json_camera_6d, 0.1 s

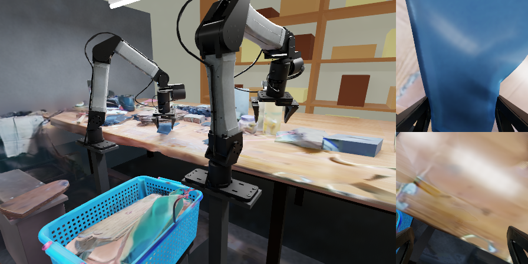R 253 -46 733, 2 86 50, 100 3 -9, 98. L -165 -28 1052, -4 84 54, 100 3 3, 69. Camera 316, -1 -96 -28
{"right": {"position": [0.253, -0.046, 0.733], "rotation": [0.089, -0.503, 0.860, 0.996, 0.030, -0.086], "gripper": 0.098}, "left": {"position": [-0.165, -0.028, 1.052], "rotation": [-0.010, -0.539, 0.842, 0.999, 0.027, 0.029], "gripper": 0.069}}

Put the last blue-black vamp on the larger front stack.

{"right": {"position": [0.253, -0.046, 0.733], "rotation": [0.089, -0.503, 0.860, 0.996, 0.030, -0.086], "gripper": 0.098}, "left": {"position": [-0.152, -0.059, 1.047], "rotation": [-0.021, -0.519, 0.855, 1.000, -0.012, 0.017], "gripper": 0.028}}
